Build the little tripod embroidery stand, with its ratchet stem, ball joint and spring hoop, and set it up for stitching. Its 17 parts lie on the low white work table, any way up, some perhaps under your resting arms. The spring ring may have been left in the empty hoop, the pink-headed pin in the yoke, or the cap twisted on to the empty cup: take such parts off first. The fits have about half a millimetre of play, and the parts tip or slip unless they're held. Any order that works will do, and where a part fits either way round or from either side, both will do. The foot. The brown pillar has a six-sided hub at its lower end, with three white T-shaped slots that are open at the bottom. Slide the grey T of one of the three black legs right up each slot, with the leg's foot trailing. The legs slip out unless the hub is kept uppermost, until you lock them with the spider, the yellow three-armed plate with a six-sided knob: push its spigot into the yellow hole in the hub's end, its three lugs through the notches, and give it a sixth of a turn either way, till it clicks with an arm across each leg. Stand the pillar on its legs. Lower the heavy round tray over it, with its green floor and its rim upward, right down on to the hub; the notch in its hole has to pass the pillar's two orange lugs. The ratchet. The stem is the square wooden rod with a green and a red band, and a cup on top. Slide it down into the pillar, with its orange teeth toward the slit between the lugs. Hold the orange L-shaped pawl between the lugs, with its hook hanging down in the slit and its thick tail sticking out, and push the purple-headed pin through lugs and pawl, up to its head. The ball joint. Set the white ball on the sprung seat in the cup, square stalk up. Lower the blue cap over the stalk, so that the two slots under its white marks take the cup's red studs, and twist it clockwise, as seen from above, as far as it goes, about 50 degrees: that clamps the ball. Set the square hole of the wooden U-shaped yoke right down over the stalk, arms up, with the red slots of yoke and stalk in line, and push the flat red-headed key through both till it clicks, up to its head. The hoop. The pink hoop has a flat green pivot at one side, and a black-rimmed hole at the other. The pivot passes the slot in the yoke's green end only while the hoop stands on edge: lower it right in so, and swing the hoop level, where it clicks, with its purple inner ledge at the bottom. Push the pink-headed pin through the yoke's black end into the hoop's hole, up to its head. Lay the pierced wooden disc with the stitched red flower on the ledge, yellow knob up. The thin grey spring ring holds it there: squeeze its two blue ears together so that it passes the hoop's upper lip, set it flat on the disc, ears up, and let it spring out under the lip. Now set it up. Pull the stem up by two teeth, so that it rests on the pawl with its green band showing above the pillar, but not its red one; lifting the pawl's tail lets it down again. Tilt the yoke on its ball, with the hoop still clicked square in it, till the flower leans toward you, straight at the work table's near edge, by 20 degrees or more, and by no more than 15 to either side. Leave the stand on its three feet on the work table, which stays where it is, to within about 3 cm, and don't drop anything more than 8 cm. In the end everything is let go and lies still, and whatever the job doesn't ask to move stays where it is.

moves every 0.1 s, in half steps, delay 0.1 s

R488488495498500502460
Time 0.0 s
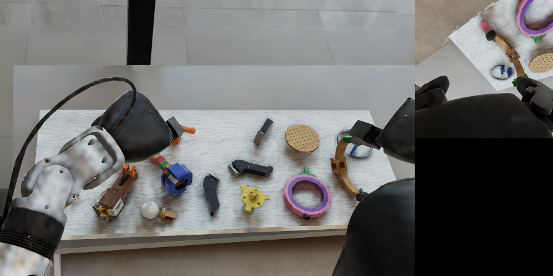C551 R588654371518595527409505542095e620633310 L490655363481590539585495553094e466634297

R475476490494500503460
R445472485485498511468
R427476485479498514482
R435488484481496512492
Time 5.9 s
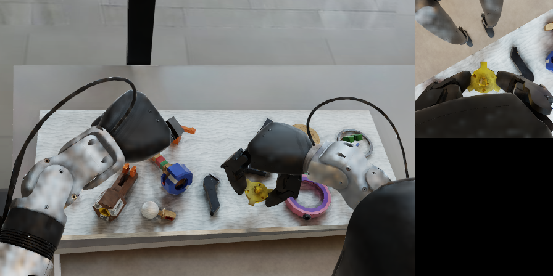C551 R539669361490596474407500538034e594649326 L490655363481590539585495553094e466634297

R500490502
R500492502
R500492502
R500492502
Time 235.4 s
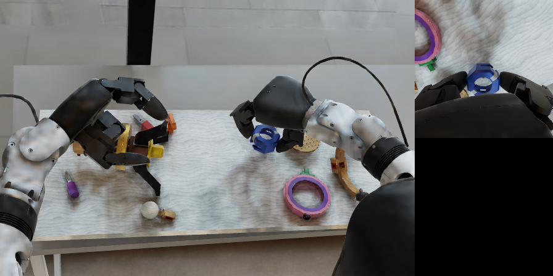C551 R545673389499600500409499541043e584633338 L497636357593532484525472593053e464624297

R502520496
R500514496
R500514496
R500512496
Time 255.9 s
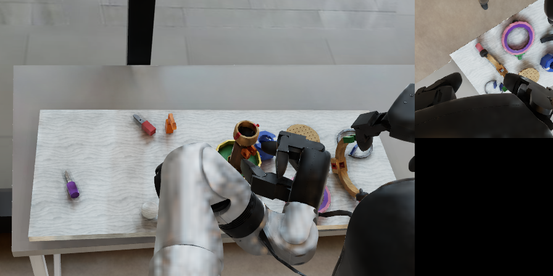C551 R584648367501600500408501539060e620618314 L537654366427520566567504574038e512624334

L504496498502502500505
L504496498500502500505
L502496498500500500505
hold
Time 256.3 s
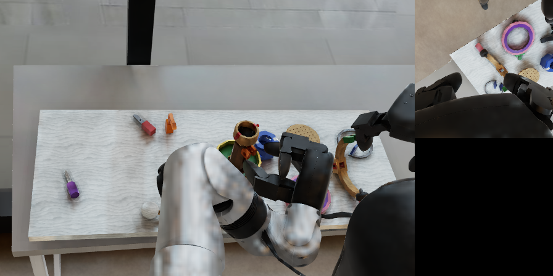C551 R584648367501600500408501539060e620618314 L537653366428519566568504573038e512624334

hold
hold
hold
L502480496500502500482
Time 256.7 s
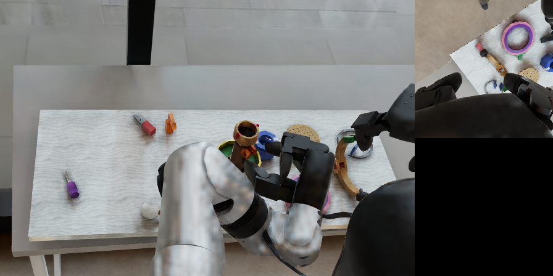C551 R584648367501600500408501539060e620618314 L537653365427519566568504573038e512622334

L507462493498502498482
L505434490494504497488
L499420490490504497494
L493404491488508495500
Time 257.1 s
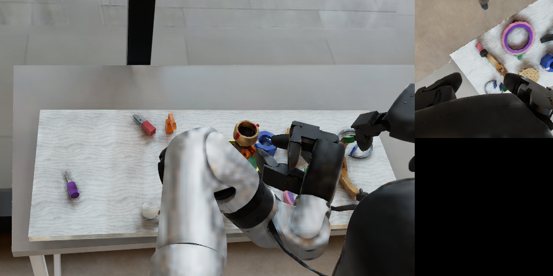C551 R584648367501600500408501539060e620618314 L538641365429520568570503572025e510613334

L491400491485510493500
L486396495483514492500
L482398498479516492500
L471406505475522490500e401446441
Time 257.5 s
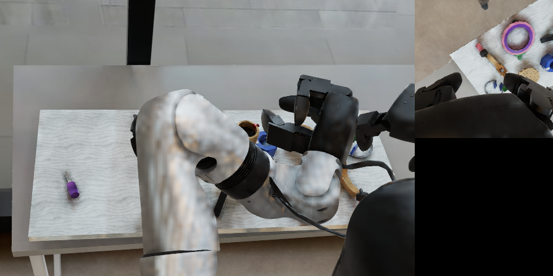C551 R584648367501600500408501539060e620618314 L535621365435527571575504566025e500597328

L465412511471526487500
L460442516469530485500
L462464521469534483500
L457508528471532483500
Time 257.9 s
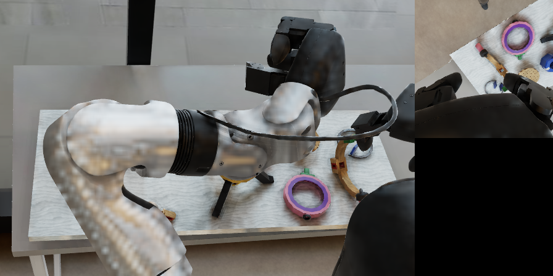C551 R584648367501600500408501539060e620618314 L526608368449544574584507554025e483592317

L455538532473530484500
L467542527481524486500
L472546524485518489500
L472560524487514491500
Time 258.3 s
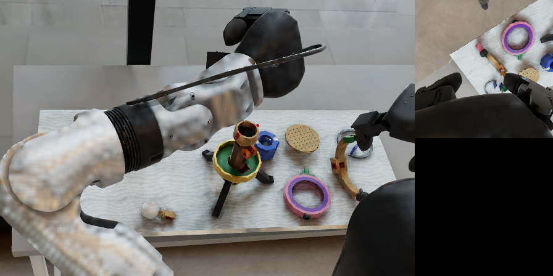C551 R584648367501600500408501539060e620618314 L520614372465557575592505539025e475597312

L466568525487512491500
L464566523491510493500
L460564522493508493500
L460564520495508493500
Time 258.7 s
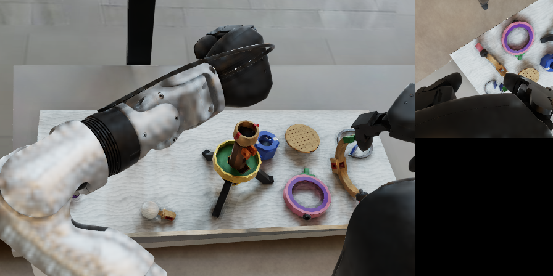C551 R584648367501600500408501539060e620618314 L514627376473565571595504532025e473601312

L460566518494506495500
L460568518496506496500
L462564517496506496500
L474560516496506496500
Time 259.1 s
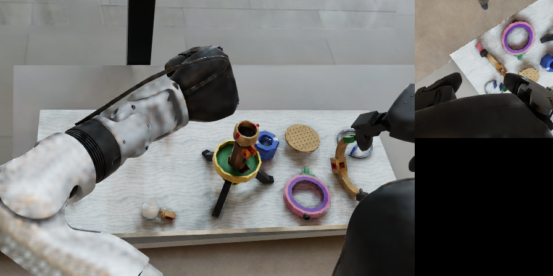C551 R584648367501600500408501539060e620618314 L507640378478568570596502528025e472606312

L484556517
L490554517498502496500
L488552517500502496500
L496548518
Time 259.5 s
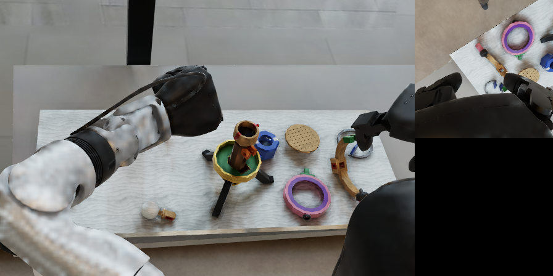C551 R584648367501600500408501539060e620618314 L506651380482571568597501525025e472611315

L502546518500500498500
L506542519
L502536518500500498500
L501528514
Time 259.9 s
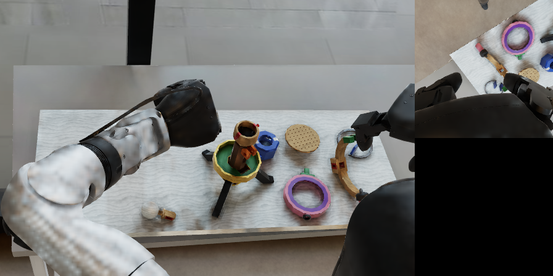C551 R584648367501600500408501539060e620618314 L508659382483572568597501523025e475615319

L499522514
L497518514
L495514516
L493512513
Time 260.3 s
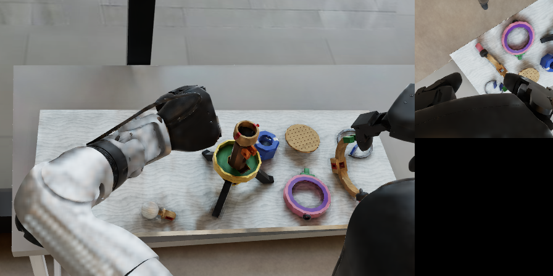C551 R584648367501600500408501539060e620618314 L508663384484572568597500523025e477618321

L495512512
L495514512
L495512510500500498500
L495506506
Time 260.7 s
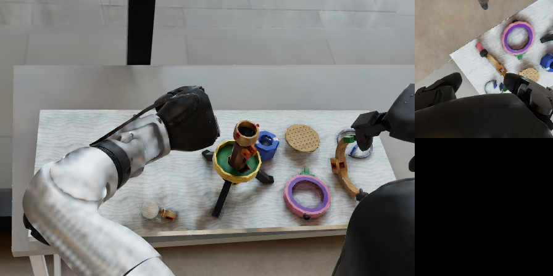C551 R584648367501600500408501539060e620618314 L508665386484571568597500523025e478620322

L496502504
hold
hold
hold
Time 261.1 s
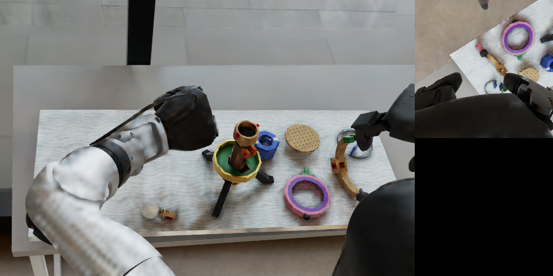C551 R584648367501600500408501539060e620618314 L507666386484571568597500523025e478620323

hold
hold
L497510508
L496518518
L494520520
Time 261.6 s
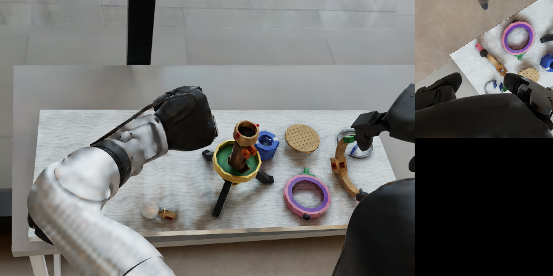C551 R584648367501600500408501539060e620618314 L508667387485572568598500522025e479621324

L490516519
L489510513
L491508511
L493506507
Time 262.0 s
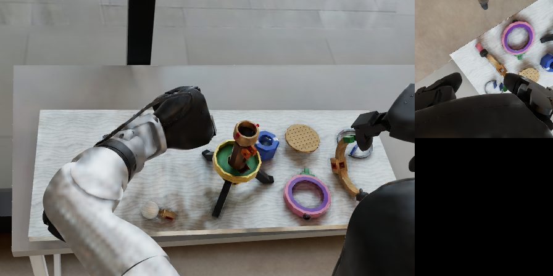C551 R584648367501600500408500539060e620618314 L507670390485571568597500522025e482624325

L495506506
L494502503
L496502502
L498500500500498500477
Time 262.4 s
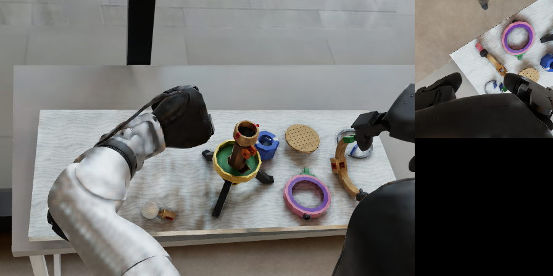C551 R584648367501600500408500539060e620618314 L507670391485571568597500523025e483625326

L498500500500498500477
L498500500500498500487
L496500502
L496500502
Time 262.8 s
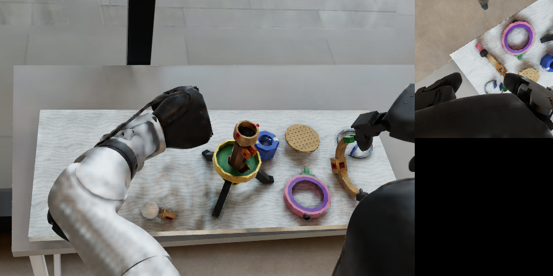C551 R584648367501600500408500539060e620618314 L507670391485572568597499523005e483625326

L496500502
L498490500
L498478500
L502460498
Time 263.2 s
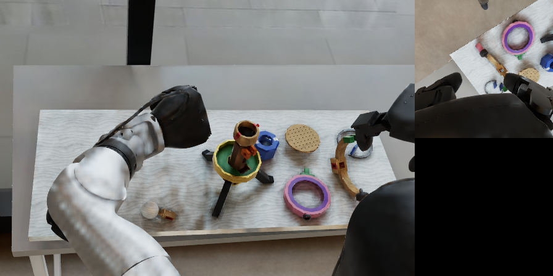C551 R584648367501600500408500539060e620618314 L506669391483571568597500524005e482623325

L506446501
L508460499
L510480499
L508494499
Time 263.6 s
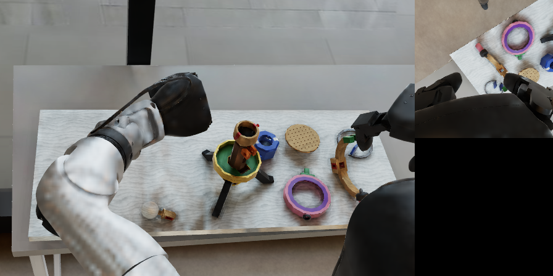C551 R584648367501600500408500539060e620618314 L506664390483572568597500524005e480620325

L506492503
L506492503
L504494502
L502496502
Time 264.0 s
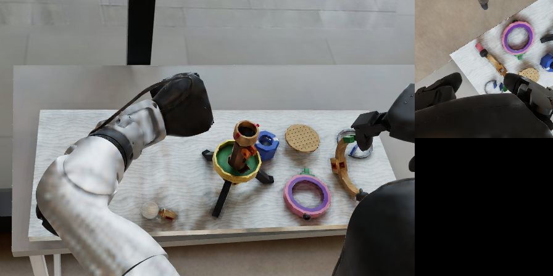C551 R584648367501600500408500539060e620618314 L506663390484572568597500524005e480620325

hold
hold
hold
R484488499497500510467 L502480498500500498499
R470478497494498520467 L505462494500500496499
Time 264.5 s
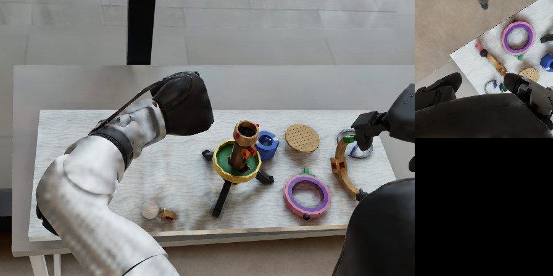C551 R584648367500600499408500539055e620618314 L506662391484571568597500524005e480618324

R456472496493498530475 L509442487501502490499
R450474495493498535487 L514434483501504486499
R458480496493498530495 L514442483501504486499
R460486494491498529500 L520442482502504480499
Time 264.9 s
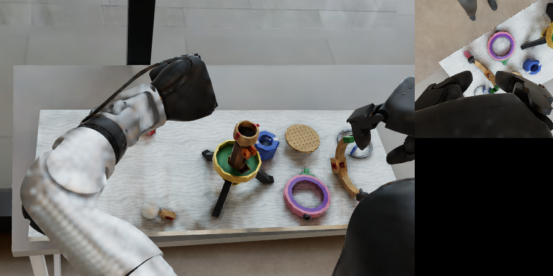C551 R577644367483598495409486539031e620619315 L507650389488571570597493523005e477613321

R462486495491500531500 L520436478502504476499
R462488495489500531500 L522432476502504474499
R460486494489500535500 L527434472505506468499
R456484494486500539500 L531434467505508464499
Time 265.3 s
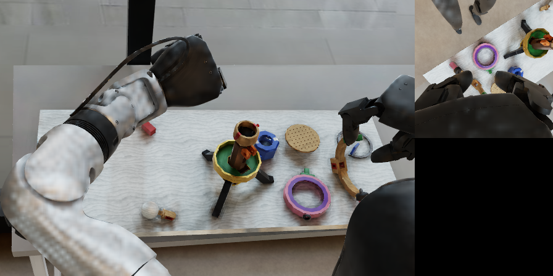C551 R571643366466593489413473541031e619621316 L509639386500570571595478522005e474610317

R470488495489500527500 L524454476505506472499
R470486495487502529500 L526460476507506470499
R468486493485502533500 L529460472507506467499
R463484493482504541500 L529460467508506459499
